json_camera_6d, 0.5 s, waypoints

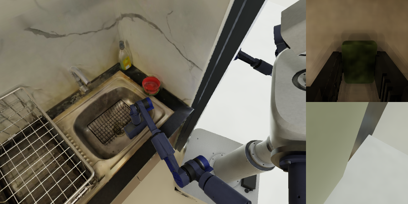R 230 -295 1078, -84 -11 52, 28 -92 26, 82. L -84 190 979, 2 55 84, 73 -58 36, 21. Camera 946, 0 -53 -85
{"right": {"position": [0.230, -0.295, 1.078], "rotation": [-0.457, -0.366, -0.811, 0.278, -0.925, 0.260], "gripper": 0.082}, "left": {"position": [-0.084, 0.190, 0.979], "rotation": [-0.683, -0.602, 0.413, 0.730, -0.582, 0.360], "gripper": 0.021}}

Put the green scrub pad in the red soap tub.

{"right": {"position": [0.230, -0.295, 1.078], "rotation": [-0.457, -0.366, -0.811, 0.278, -0.925, 0.260], "gripper": 0.082}, "left": {"position": [-0.076, 0.080, 0.873], "rotation": [-0.580, -0.727, 0.369, 0.815, -0.505, 0.286], "gripper": 0.016}}
